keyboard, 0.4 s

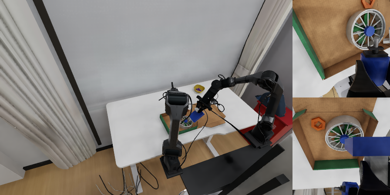R 364 799 707, -41 89 -20, 34 -6 -94, 22. L 226 808 679, 31 95 7, 95 -32 4, 34. Camera 961, 0 69 73, 100 1 0

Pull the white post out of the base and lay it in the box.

R> x13 L> a24 f21 s1 i6 e35 j8 x14
